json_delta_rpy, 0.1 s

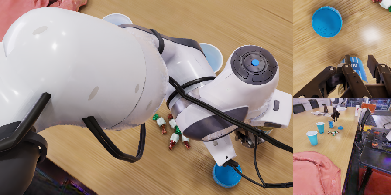R 651 -263 123, 14 -7 -99, 30 95 -2, 33. Camera 299 -316 921, 30 30 -91, 70 -72 0

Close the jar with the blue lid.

{"arm": {"position": {"x": -5.7, "y": -8.3, "z": -4.2}, "rotation": {"roll": 0.1, "pitch": -0.6, "yaw": -1.3}}}
